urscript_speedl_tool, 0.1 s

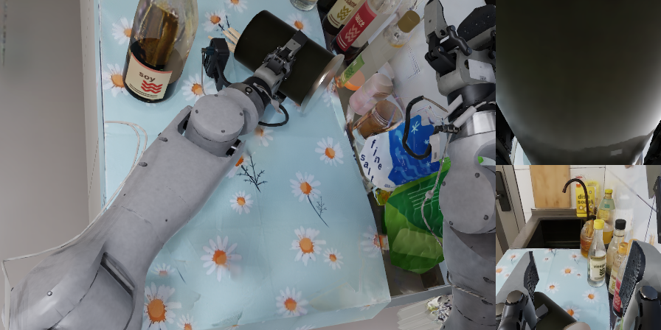R 402 319 423, -16 -17 97, 99 0 16, 71. L 309 601 521, 61 10 79, -6 -98 18, 113. Camera 698, 32 85 42, 94 -35 0

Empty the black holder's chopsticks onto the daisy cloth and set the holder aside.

speedl(in_tool([0.000, 0.000, 0.000, 0.00, 0.00, 0.00]), a=5) # right
rq_move(107) # right
speedl(in_tool([0.054, 0.028, 0.003, 0.09, -0.14, -0.73]), a=5) # left
rq_move(102) # left
